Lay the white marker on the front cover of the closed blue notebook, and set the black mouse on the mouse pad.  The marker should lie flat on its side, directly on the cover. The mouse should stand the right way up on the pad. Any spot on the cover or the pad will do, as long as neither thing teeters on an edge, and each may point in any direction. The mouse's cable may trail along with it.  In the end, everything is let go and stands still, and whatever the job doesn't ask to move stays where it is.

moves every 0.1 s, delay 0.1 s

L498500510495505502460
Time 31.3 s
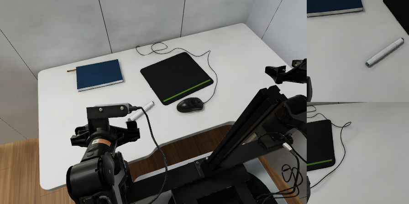C555 R604620366473551581596504529100 L469625314493562578599498511100

L496500519490511503460
L498505536484520508469
L501508549481527511487
L509516555481531515500
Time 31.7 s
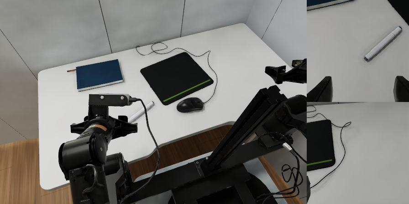C555 R604620366473551581596504529100 L468627320501573568600502497058

L519522556482533514500
L525530551485531516500
L529535546487530515500
L532535536489529513500
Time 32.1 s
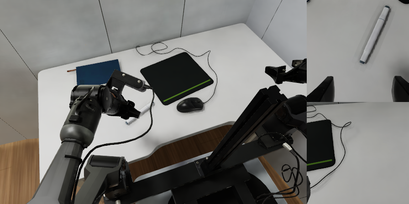C555 R604620366473551581596504529100 L474636337509588547590512459056

L531534529491526512500
L525527520494520509500
L520520514497515506500
L512510509499509503500
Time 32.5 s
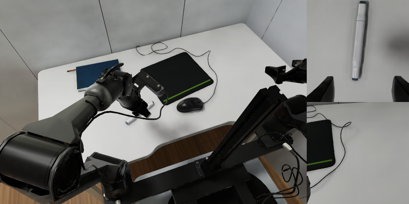C555 R604620366473551581596504529100 L482648344509594532574515435056

L507503506500505502500
L503499504
L502498504
L502499503
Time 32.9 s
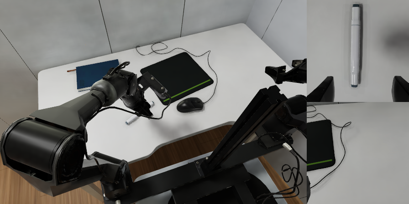C555 R604620366473551581596504529100 L484650346509595531570516430056

L502499503
L502499503
L502499503
L502499503
L502498503
L501498502
hold
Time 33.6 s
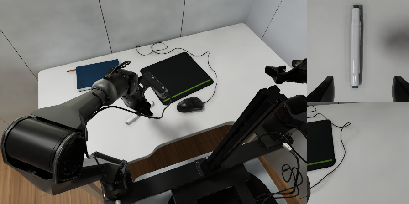C555 R604620366473551581596504529100 L484650346509595531569516430056

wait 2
L500509509499500497500
L499519517498501495500
L499532524496502492500
L500539526496502490500
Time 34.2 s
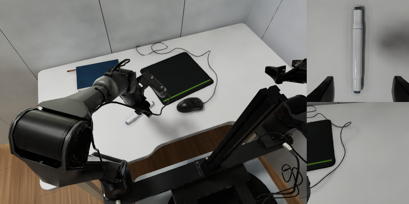C555 R604620366473551581596504529100 L484654349511595528569513429056

L501545521495503488500
L501548517495503488500
L501542510497502491500
L501536505499500495500
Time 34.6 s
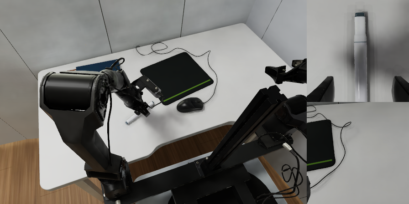C555 R604620366473551581596504529100 L484669356523595522567500426056

L500526501
L500520498
L499512496
L499506496
